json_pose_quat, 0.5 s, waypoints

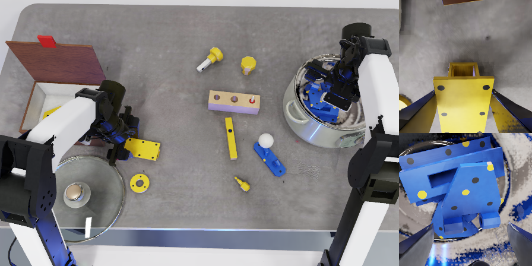R 491 -346 115, 25 -1 -97, 43 89 10, 74. L 342 183 27, -4 -26 -97, 98 -17 0, 52. Camera 2 1 882, 41 0 -91, 1 -100 1
{"right": {"position": [0.491, -0.346, 0.115], "rotation": [0.122, 0.228, 0.966, 0.025], "gripper": 0.074}, "left": {"position": [0.342, 0.183, 0.027], "rotation": [0.086, 0.760, 0.637, -0.099], "gripper": 0.052}}

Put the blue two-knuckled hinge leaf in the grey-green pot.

{"right": {"position": [0.494, -0.350, 0.120], "rotation": [0.134, 0.230, 0.964, 0.009], "gripper": 0.075}, "left": {"gripper": 0.011}}
